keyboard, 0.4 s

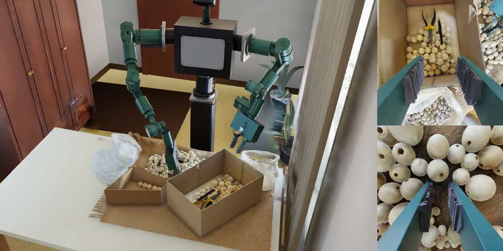R -63 1312 1471, 21 98 -7, -2 -7 -100, 19. L 225 1072 1375, -40 88 -25, -55 -1 84, 40. Camera 1335, 0 56 83, 100 0 0

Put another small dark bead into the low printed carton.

R> a1 f5 s2 x1
